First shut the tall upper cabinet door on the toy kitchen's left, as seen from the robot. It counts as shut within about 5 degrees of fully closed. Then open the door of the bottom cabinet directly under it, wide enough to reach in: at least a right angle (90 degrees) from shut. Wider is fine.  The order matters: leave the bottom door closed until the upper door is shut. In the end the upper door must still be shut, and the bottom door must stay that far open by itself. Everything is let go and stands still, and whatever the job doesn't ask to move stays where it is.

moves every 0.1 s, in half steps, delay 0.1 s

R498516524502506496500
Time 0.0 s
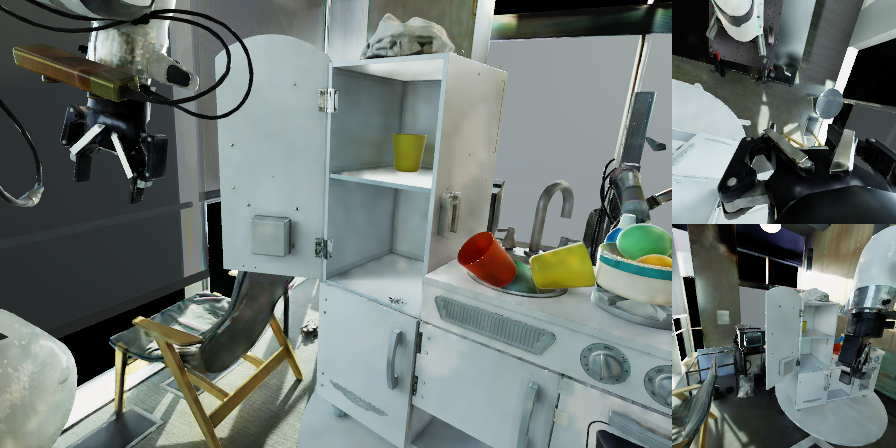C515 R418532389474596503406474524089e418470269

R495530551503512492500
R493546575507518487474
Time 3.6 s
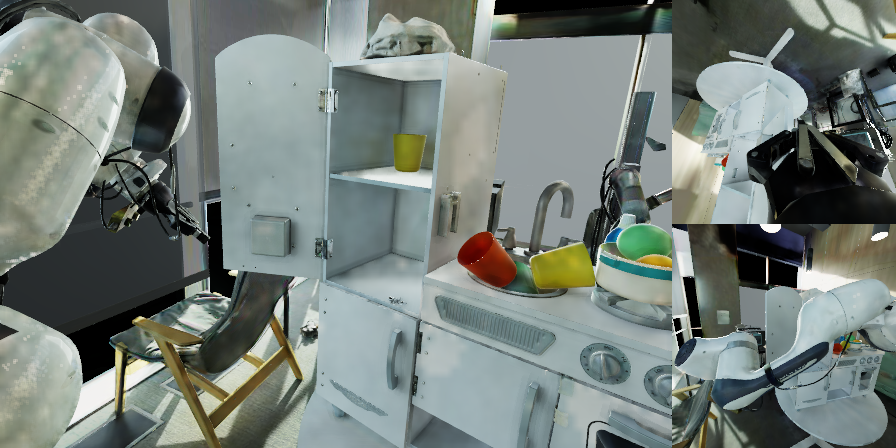C515 R424575481571570512481503598001e429494370

R517492530505512489499
R515494529505512491499
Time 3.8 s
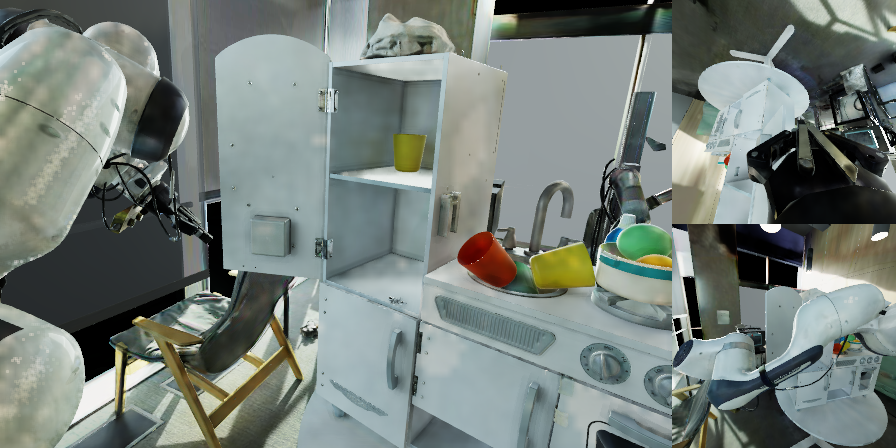C515 R425575482572568511483502599001e428496371

R515494527505512491499
R515494527505512491499
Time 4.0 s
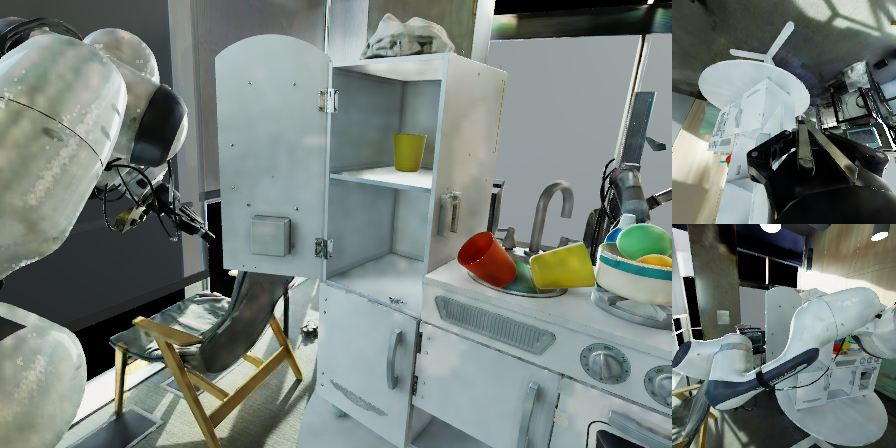C515 R426575484573567510485502599001e427498373

R512494523505510491499
R508494517503508494499
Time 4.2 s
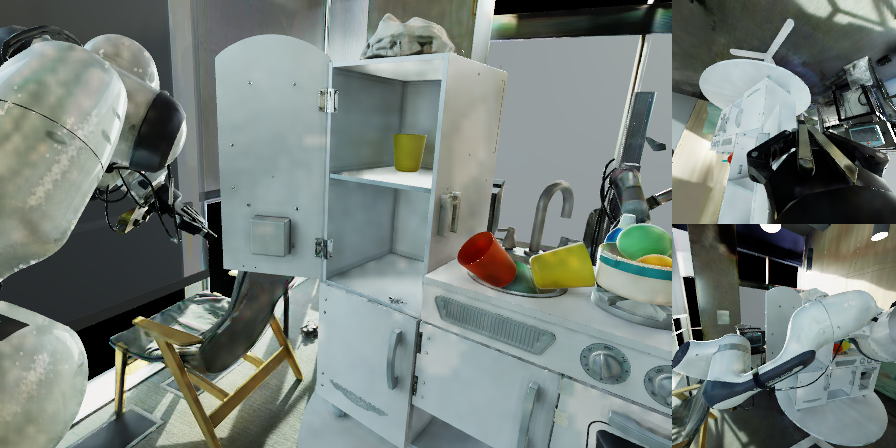C515 R427575485574566509487501599001e426500374

R505494512503506494499
R505492510502504496499
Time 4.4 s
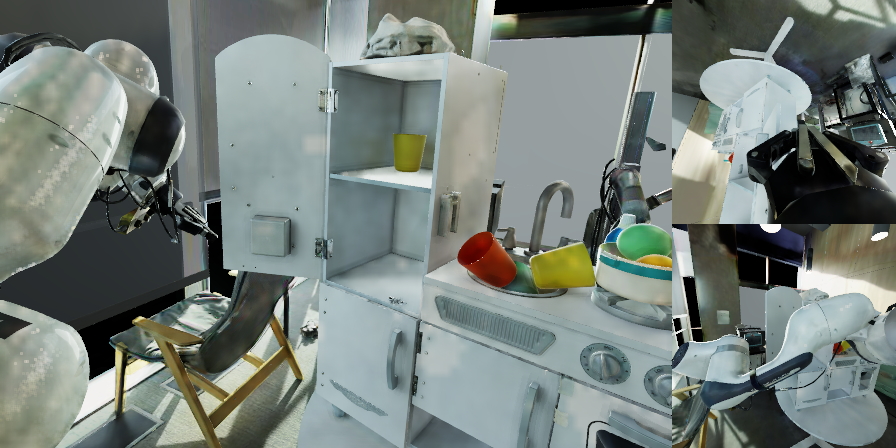C515 R427576485575566508488501599001e426501374

R505490508502502496499
R507488507
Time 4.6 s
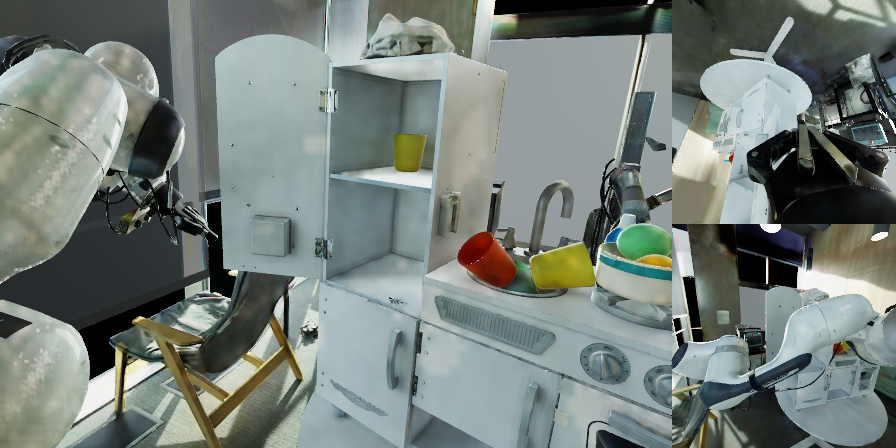C515 R427576486575566508489501599001e425501375

R505490506
R502496504
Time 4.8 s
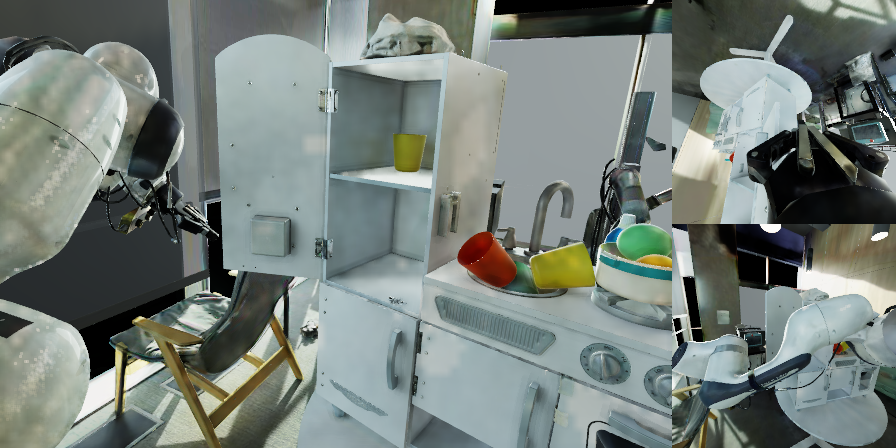C515 R428575486575565508489500599001e425502375

hold
hold
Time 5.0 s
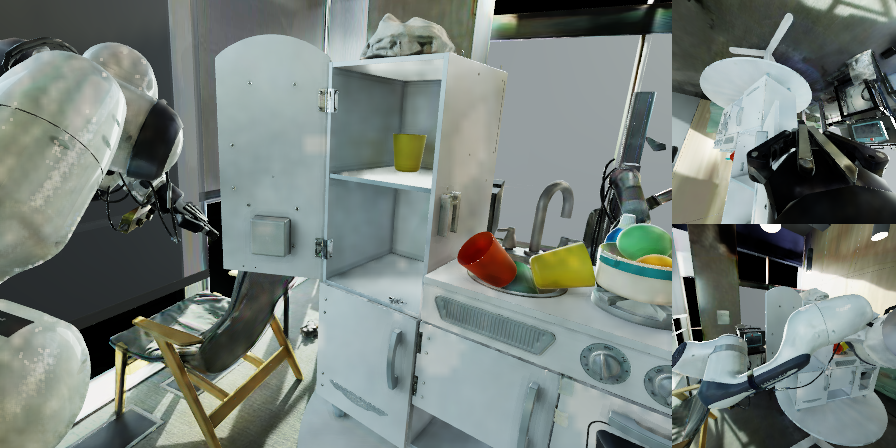C515 R428575486576565508489500599001e425502375

hold
hold
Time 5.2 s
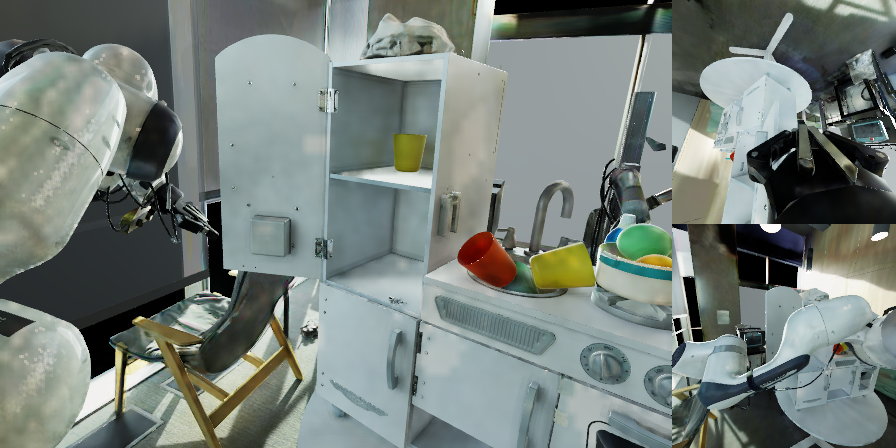C515 R428575486576565508489500599001e424502375

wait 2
R522504500500504500499
R544510500500510500499
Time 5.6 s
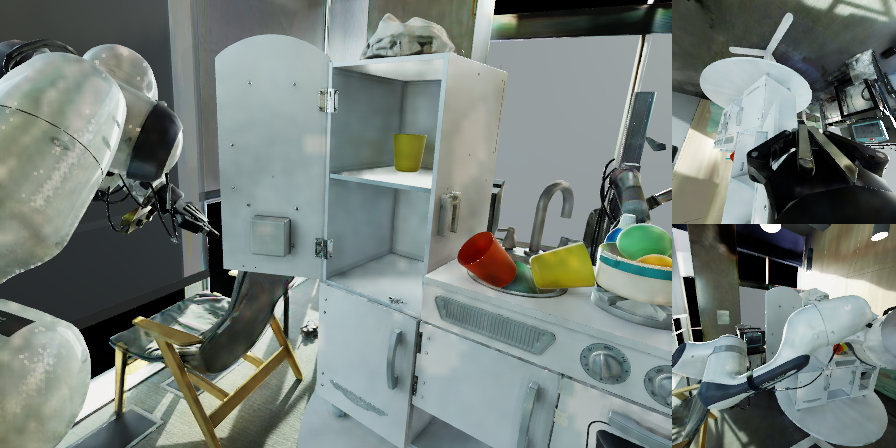C515 R428575486576565508490500599001e425502375

R566516495500514500499
R577522490500516502499
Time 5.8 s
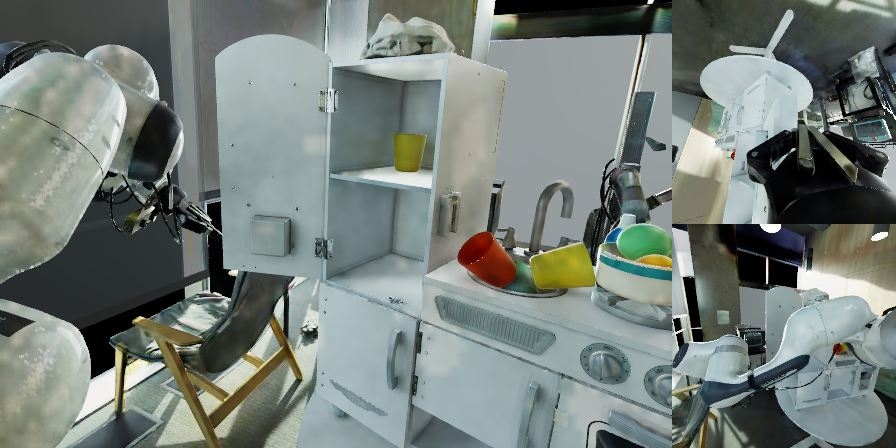C515 R431575487577564507491500600001e425503375

R565522467500518504499
R549518447500520504499
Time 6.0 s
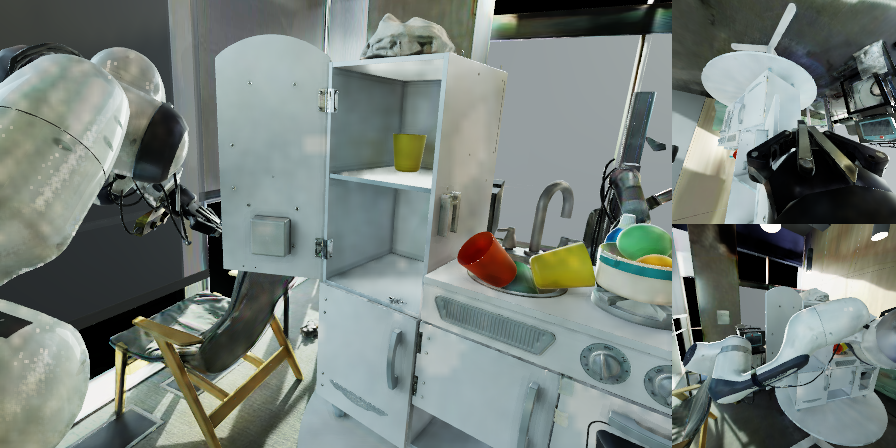C515 R439576486578562503496500600001e427503376

R516514420501512510499
R490510397499502512499
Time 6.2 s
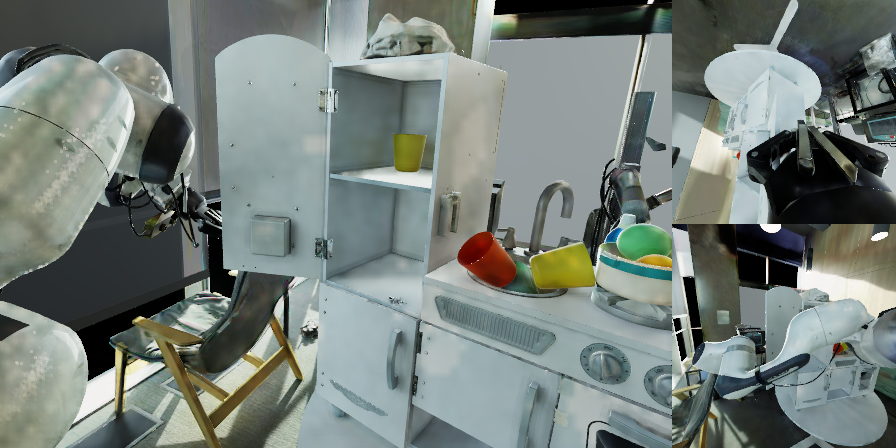C515 R442578484578563500500500600001e429502375

R481500391501496512499
R484494381501490514499
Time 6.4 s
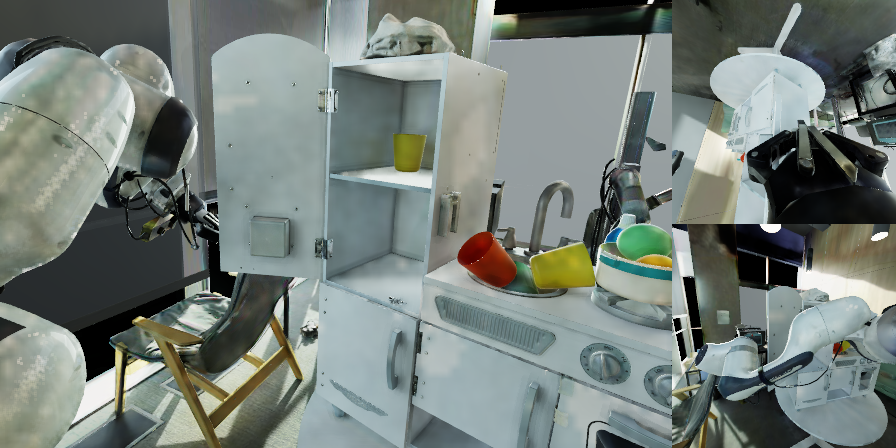C515 R440579479576565500500501600001e430498373

R491494372502488516499
R497496364502486518499
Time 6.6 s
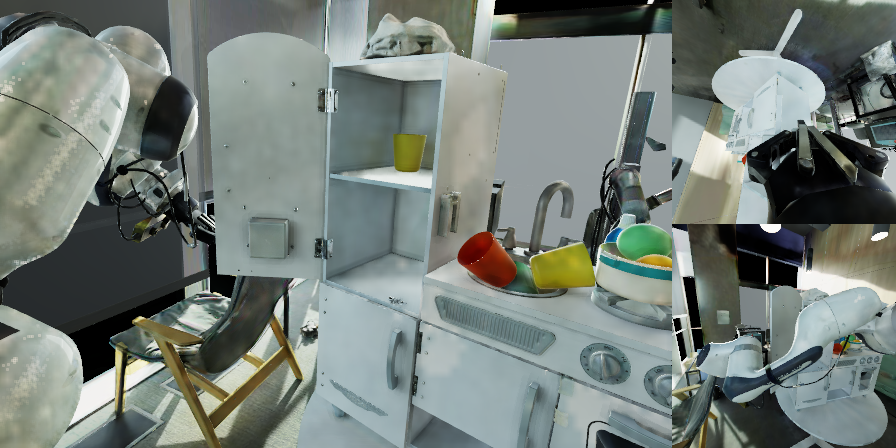C515 R438578475575566501497501600001e432494369

R502498379501490514499
R510500374501490514499
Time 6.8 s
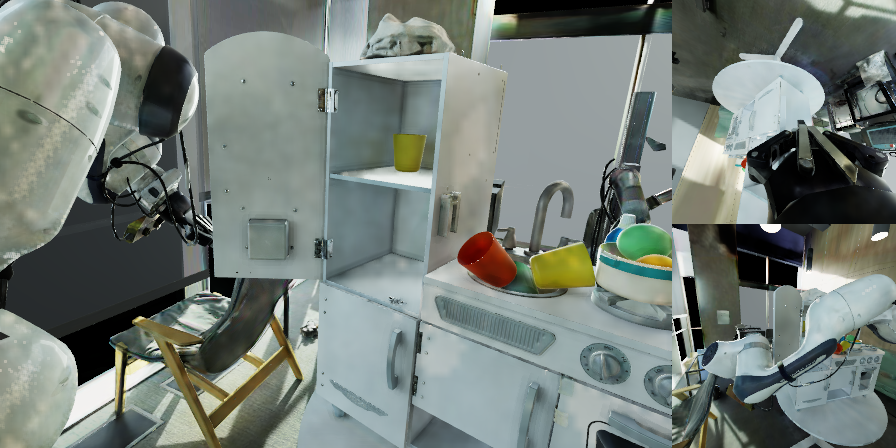C515 R438578467572570505492501600001e434486362

R513502372501488514499
R515504364502488516499
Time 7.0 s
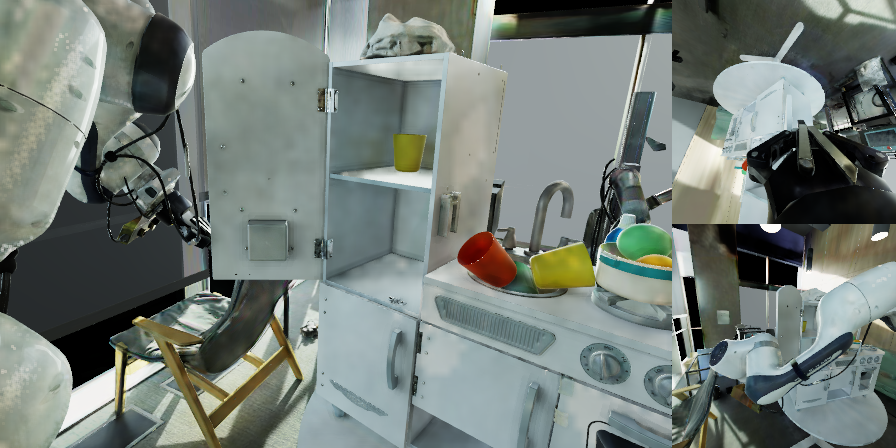C515 R438578462569572507489501599001e435480356

R516500380499490512499
R526498377499490512499
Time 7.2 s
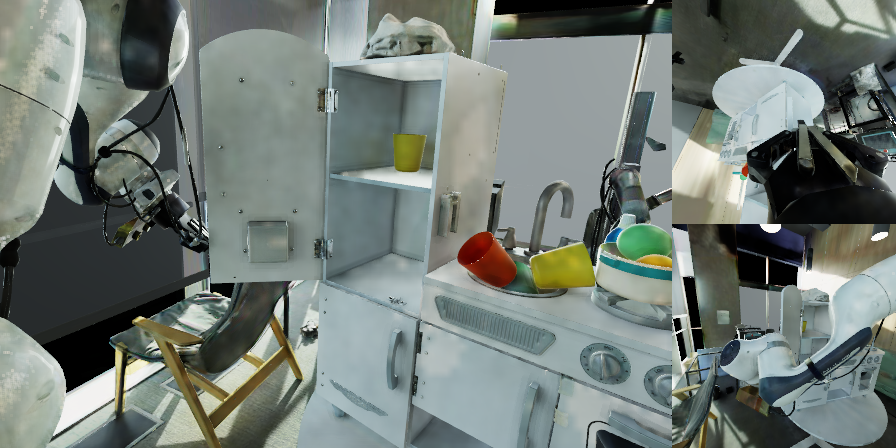C515 R438578455567574509487500599001e435475350

R532498374497486512499
R537500370497486514499
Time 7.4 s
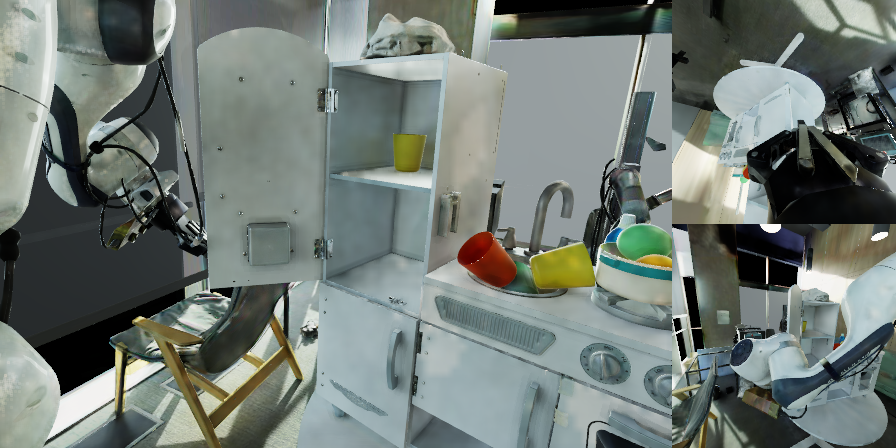C515 R439578450564576511484500599001e434471343

R535498384497488510499
R545496385497488510499
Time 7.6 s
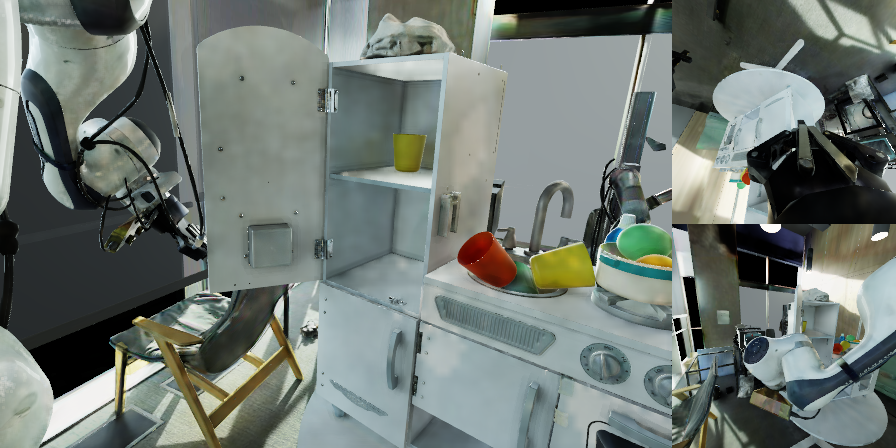C515 R441578443561578513480500598001e432468336

R551496386497488510499
R559498382497488512499
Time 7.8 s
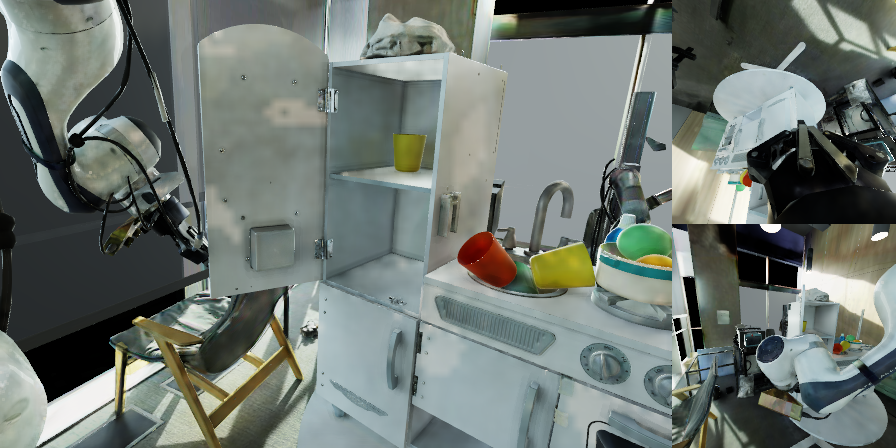C515 R443578438559580514476501597001e429465328

R554498398499490510499
R565496401499490510499
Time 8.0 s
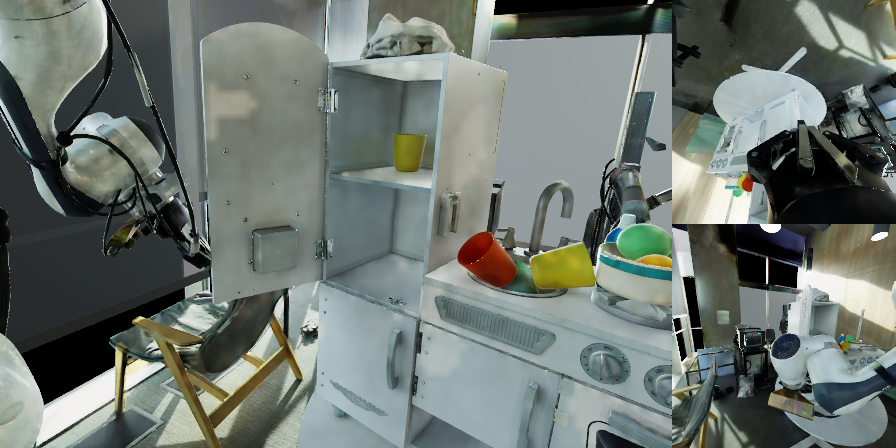C515 R446578432556581515473501596001e426463322

R571498405499490510499
R581498402499488512499
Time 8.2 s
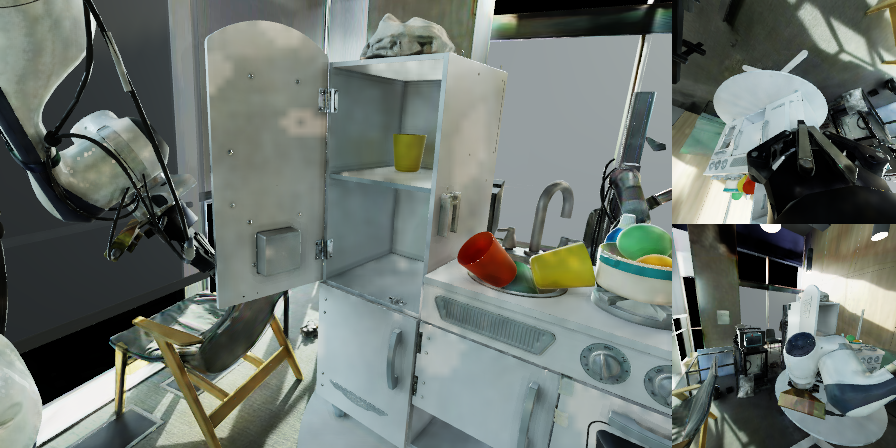C515 R449578428554582515471501596001e424462317

R572496416499490510499
R579496424501490510499
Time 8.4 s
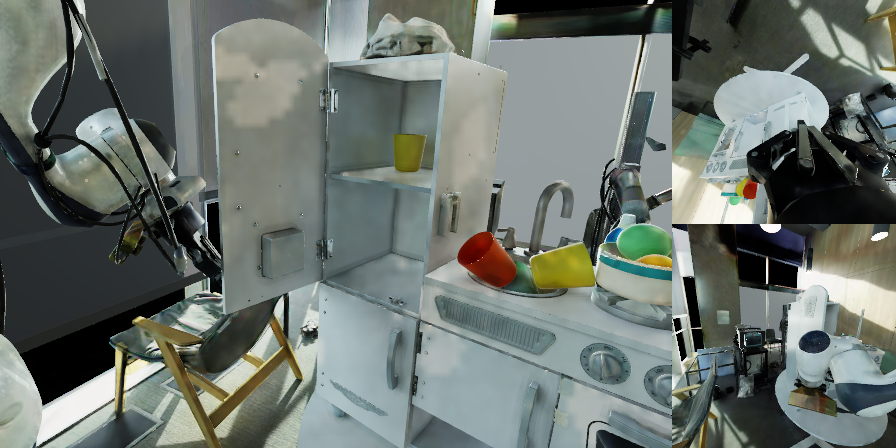C515 R454579422551584516467502594002e422462310

R584494431501488512499
R588494433499486514499
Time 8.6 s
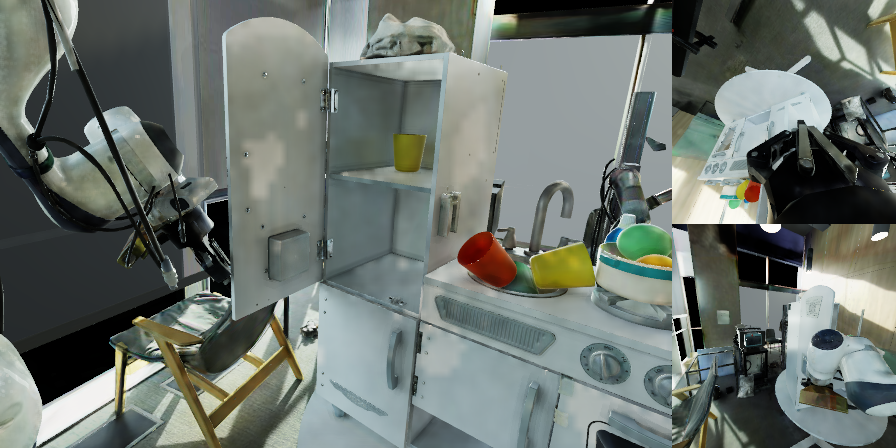C515 R459579417549586516465503594002e420462306

R573494447501488512499
R574494456503486512499
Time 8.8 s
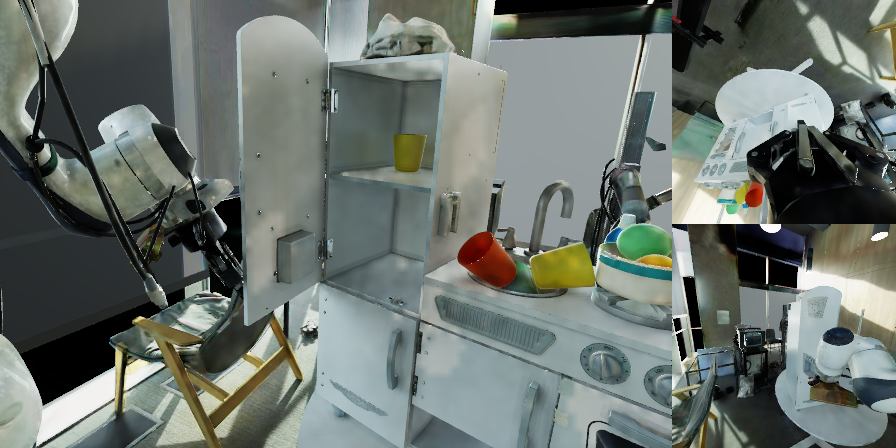C515 R464579414547587516462503593002e420462303

R574496458501486514499
R581504450500486516499
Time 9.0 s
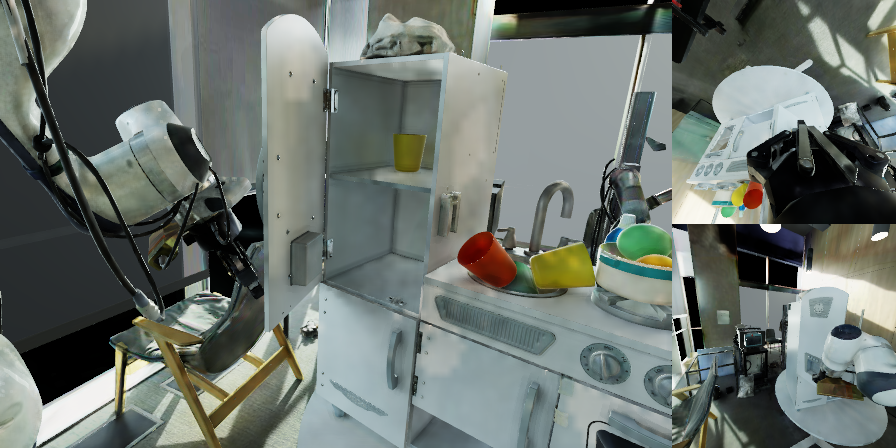C515 R472577412544588518458502591002e421462301

R564506453499490514499
R564506459501490510499
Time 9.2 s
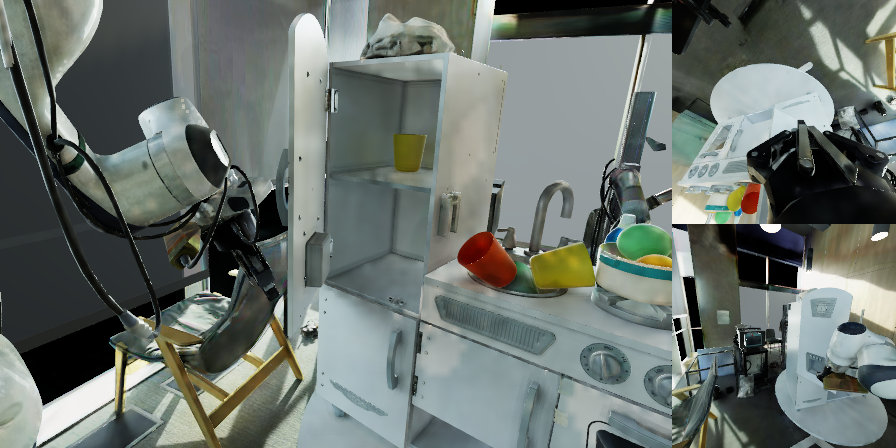C515 R479577409540590518455502589002e423462301

R565506467503488506499
R577508468505488506499
